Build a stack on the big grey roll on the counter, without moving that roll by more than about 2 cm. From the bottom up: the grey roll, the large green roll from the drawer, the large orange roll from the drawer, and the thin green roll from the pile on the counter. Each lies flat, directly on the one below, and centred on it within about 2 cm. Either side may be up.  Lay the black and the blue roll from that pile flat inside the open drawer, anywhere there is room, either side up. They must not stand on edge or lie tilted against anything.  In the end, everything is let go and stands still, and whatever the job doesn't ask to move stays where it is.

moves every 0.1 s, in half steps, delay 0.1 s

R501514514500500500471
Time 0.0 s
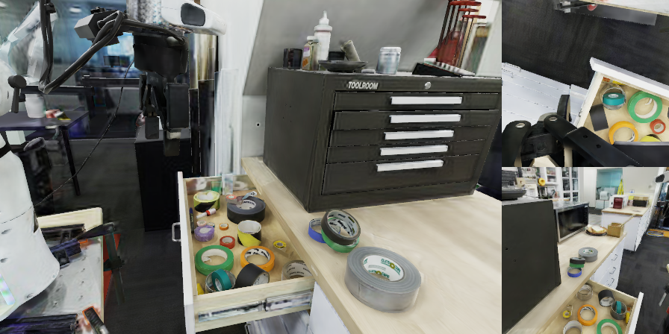C521 R465535358492600497443498582083e357443330

R502528526500502500471
R504562556500504498474
R504588583500506498483
R505616605500508500492
R505630616500510500500
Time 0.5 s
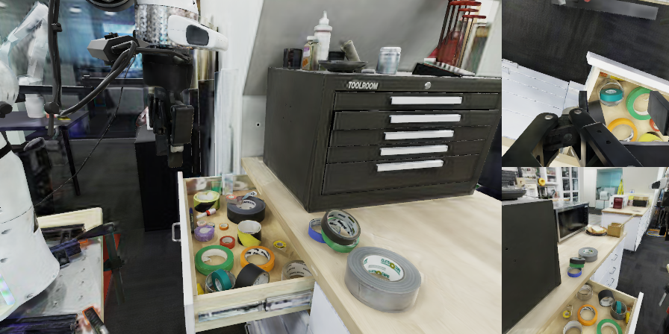C521 R466545368494600498444499583054e364440332

R506638620500512500500
R506642622500512500500
R508642623500514500500
R509642625498514500500
R511644627498516502500
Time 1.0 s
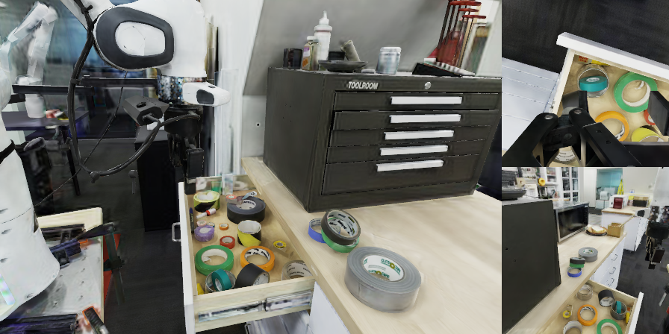C521 R467569390498600500449499586054e388432344

R514644630498516502500
R518648631498516502500
R518652631498516502500
R519660627498514502500
R518666621498514500500
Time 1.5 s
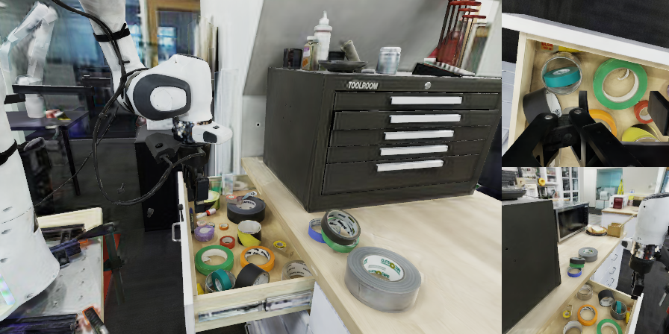C521 R468592412499600500456499590054e418436368

R518668613500512500500
R521668604500512498500
R523652587498508498500
R524636573498506498500
R524608552498506498500
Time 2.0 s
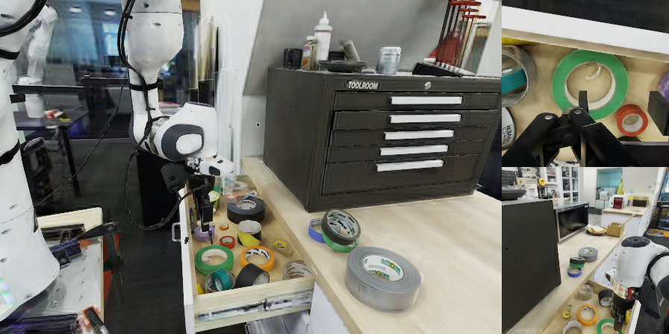C521 R469619431499600501461499592054e437453391

R522584534
R518554519
R516528509
R511512504
R509502502
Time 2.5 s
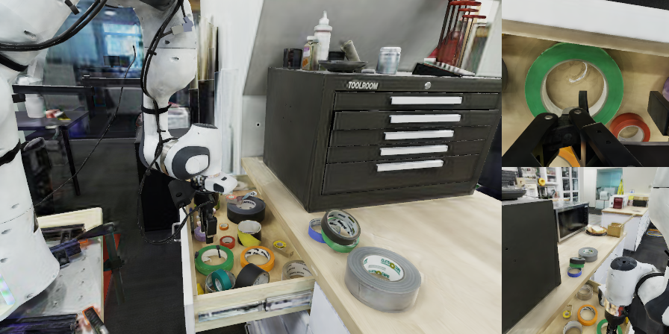C521 R471630435499600501462499593054e442464399

R506500501
R506500499
hold
hold
hold
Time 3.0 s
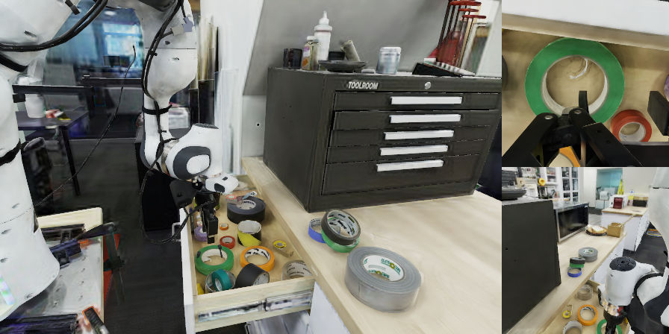C521 R471630435500600500463500593054e442464400

hold
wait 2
R505516505
R512530510
R512548510
R512562510
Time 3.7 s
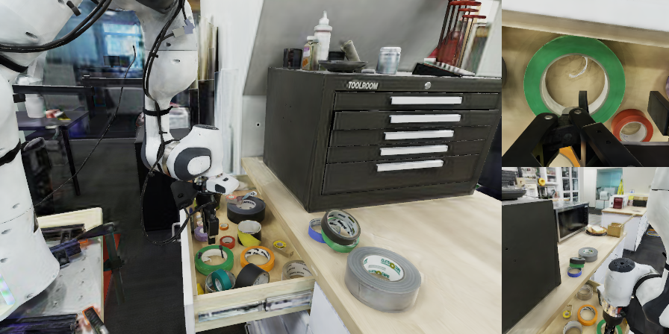C521 R472632436500600500463500593054e443467401

R510562506
R507558505
R503550503
R502544502
R503530503
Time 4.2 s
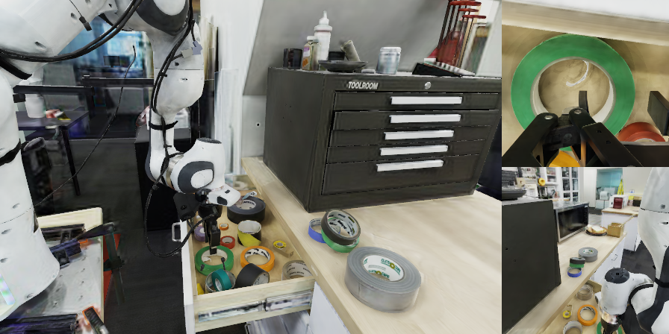C521 R473642436499600499464500593054e446474404

R503518503
R503508503
R503502503
hold
hold
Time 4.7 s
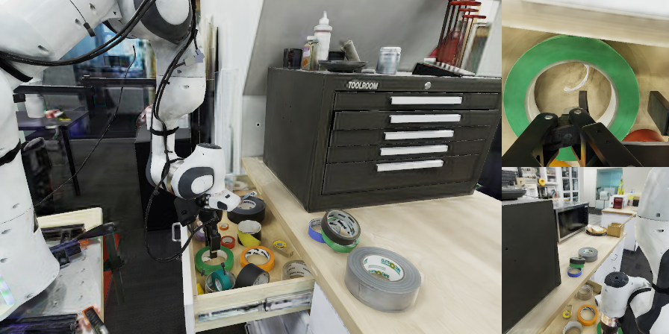C521 R473644436499600500464500593054e447477405

hold
hold
hold
R498500500500498500460
R496498501500498500460
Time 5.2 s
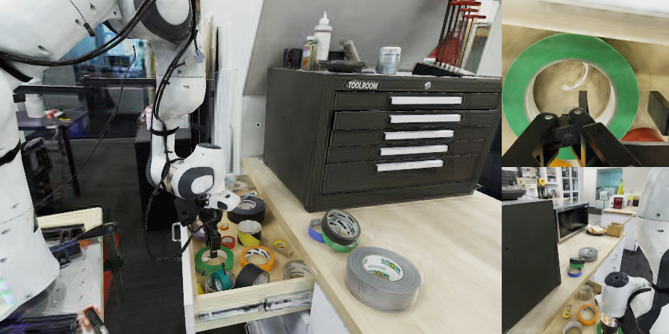C521 R473644436500600500464500593051e447477405

R496498501500498500460
R497498503500498500460
R497498503500498500467
R494498501500500500475
R496478501500500500475
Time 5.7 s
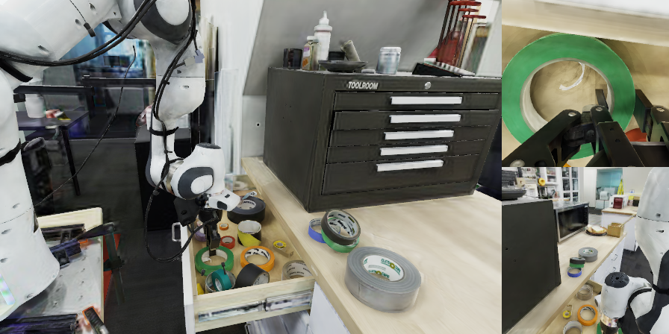C521 R473644436500600500463500593025e446476405

R498460500500500500475
R508426498
R518394496
R539362483
R557338469
R579332448
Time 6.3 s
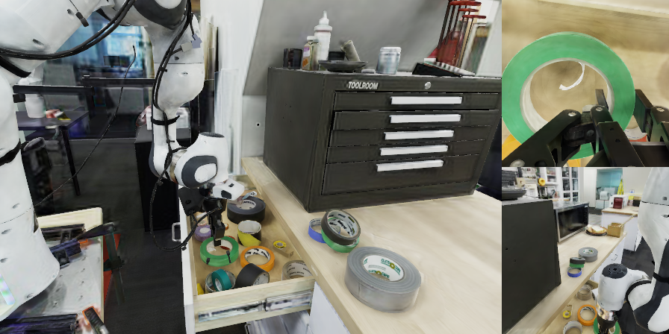C521 R480631439502600501464499593025e445468400

R589334431
R594348414497498505490
R592364404497496505490
R590378396499496504490
R588388395499496504490
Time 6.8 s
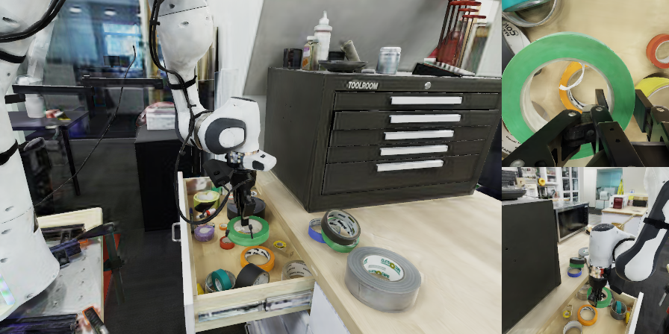C521 R502607425502600500464501593025e443452383

R590392398499496506490
R594390404501496506490
R602388414501498506490
R606386422503498505490
R612396424503498505490
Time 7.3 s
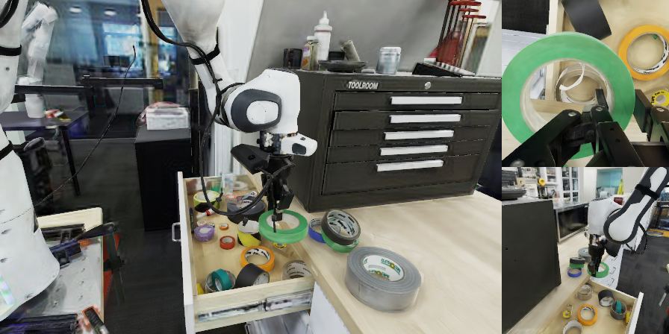C521 R523589405502600499464502593025e443446371

R619408425503498505490
R628438419503498505490
R636466417503498505490
R636504419503498505490
R637530423503498505490
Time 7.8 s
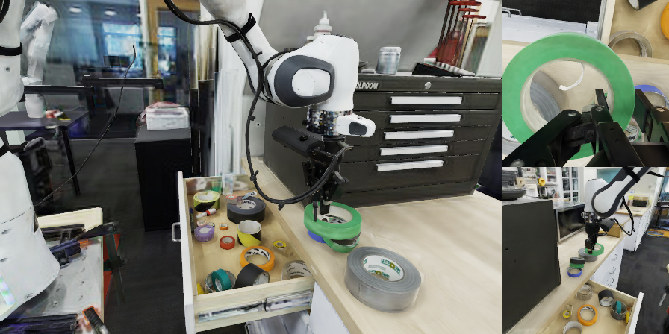C521 R547576387503600498464502593025e448449364

R621546437503498505490
R608548450504498507490
R578544473506498507490
R557538488505498505490
R533522501505498505490
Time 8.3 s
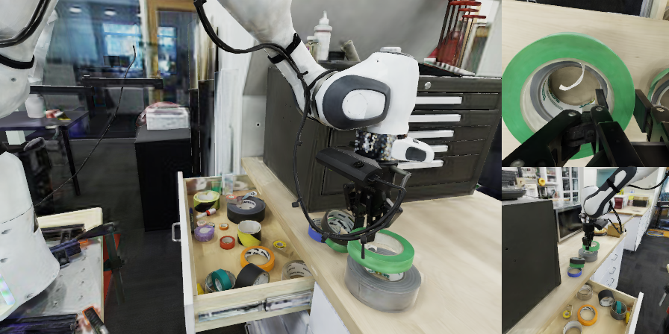C521 R564585375502600498464503593025e460459362

R516508509505498505490
R508496510505498505490
R504490509505498503490
R502488510505498503490
R498490509505498503490
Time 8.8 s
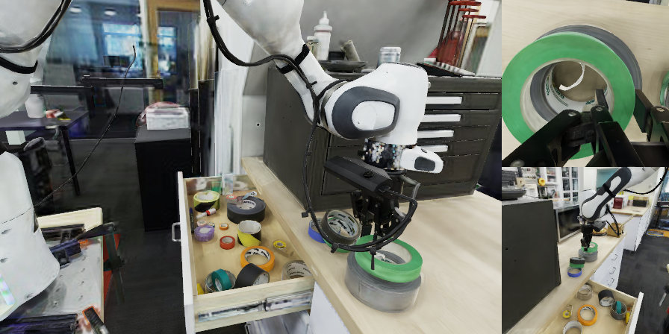C521 R567587375501600498463503593025e463463362

R497492507505500503490
R497494505
R498496502
hold
hold
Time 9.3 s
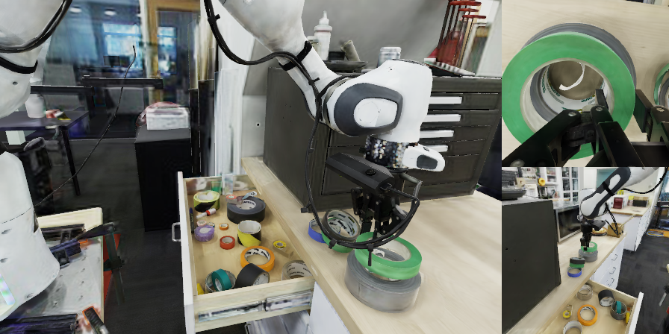C521 R567586376500600500463500593025e463463362

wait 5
R504510507
R507518513
R508528510
R510534508
R509538504
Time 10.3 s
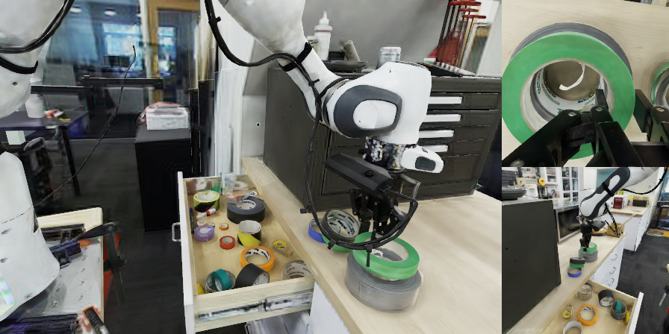C521 R566588377499600500463499593025e463464362

R511536504
R513528503
R515518503
R515512503
R515508503
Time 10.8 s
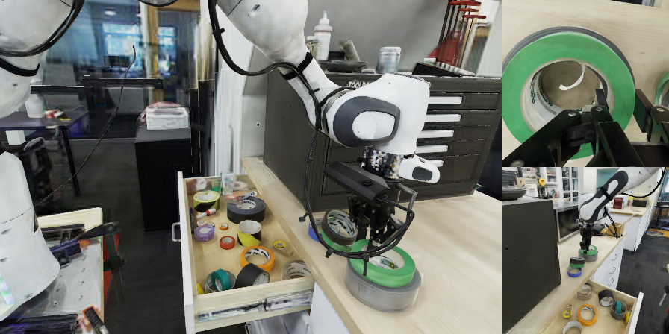C521 R566592377498600500463499593025e465466363

R515506503
R511508502
R507506503
R502504502
hold
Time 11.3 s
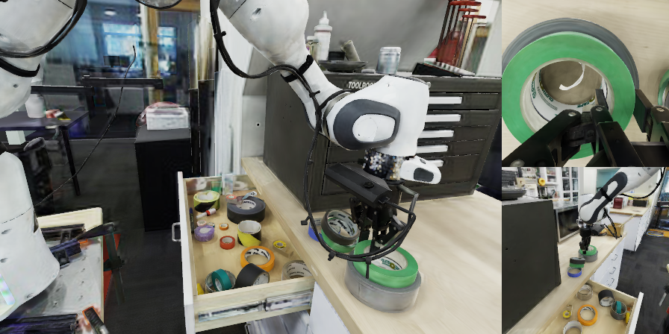C521 R567593378500600500463500593025e465467363

hold
hold
R500502500500500500524
R500502500500500500524
R500500500500500500524
R500500498500500500517
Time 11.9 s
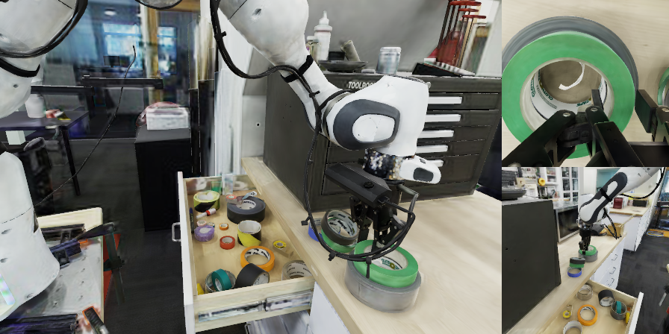C521 R567593378500600500463500593041e465467363

R498478498500500500508
R498458498
R490420521508500507500
R479386544515500513500
R463380584532500524500
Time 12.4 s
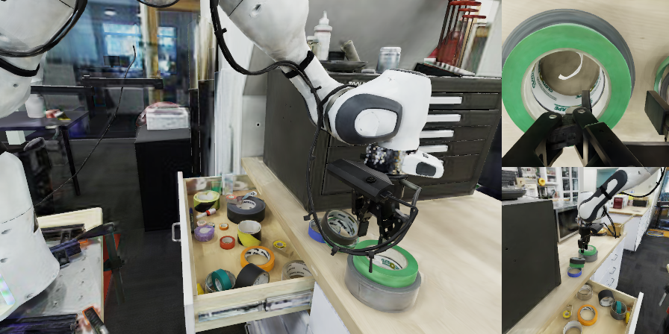C521 R569587380500600503464497593049e464466362

R454386617546498531500
R448434620548496533500
R452478611545496529500
R462518578533494521500
R473540553521494514500
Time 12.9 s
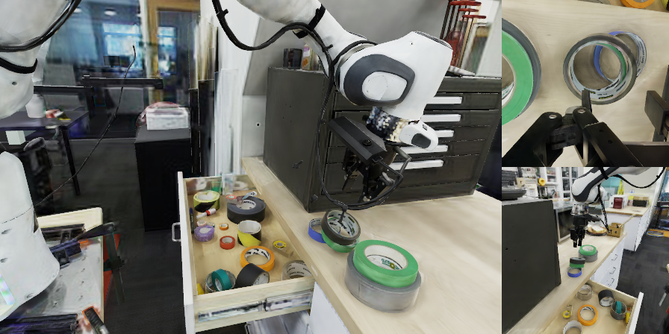C521 R561574402484595528469468590049e463464361

R483534526512494510500
R490516510509494504500
R497498503507496503500
R500490500506496501500
R500488498504496501500
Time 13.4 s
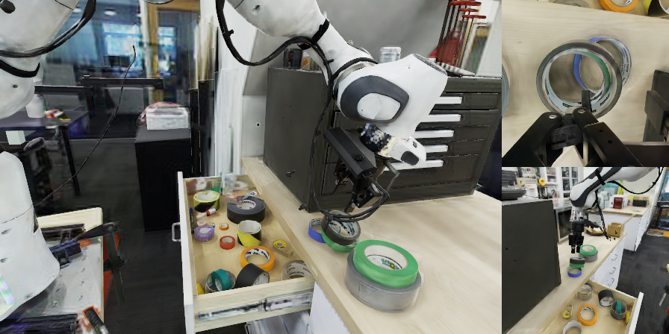C521 R559580406481593532470464588049e466467361

R498490498504494501500
R495492497504496501500
R493496497
R494498499
R494498501
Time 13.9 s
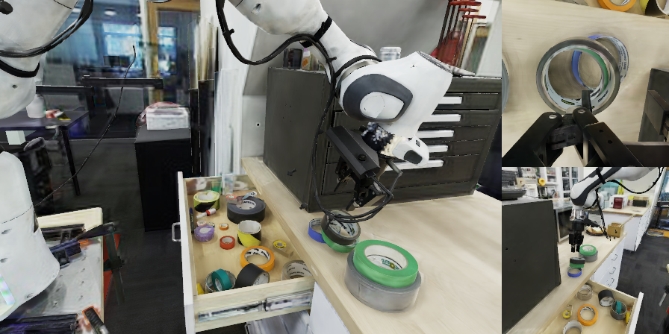C521 R560578405480592533468462587049e466467360

R496500501
hold
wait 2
R499514504
R498528511498500502500
R495544515
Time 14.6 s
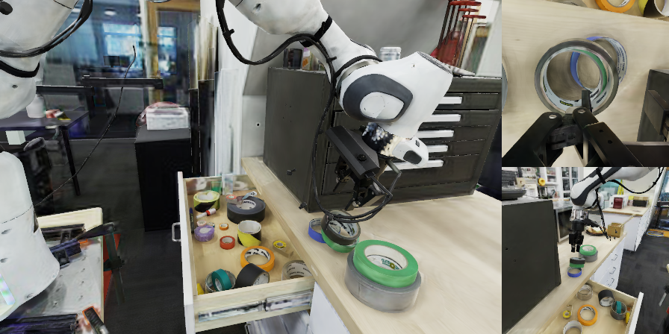C521 R559579406480592534468461587049e466468360

R494556522497500503500
R496556521
R502552520
R505544515
R505540513
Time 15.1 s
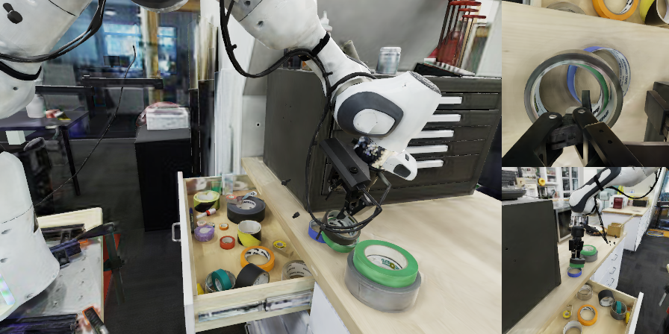C521 R556587409476591533468461586049e468471361

R506528509
R508518507
R509510504
R509506504
R509506504
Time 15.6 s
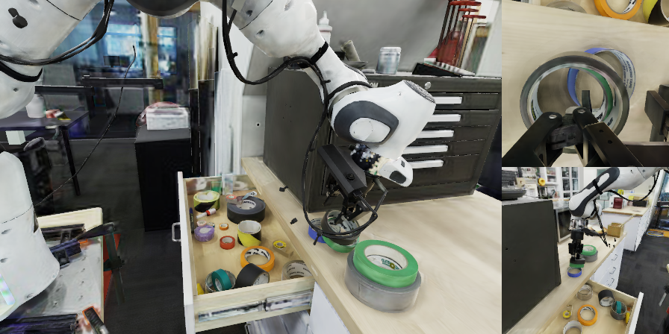C521 R555590409476591533468461586049e468472362

R509506504
R507506503
R502506502
R500506500
hold
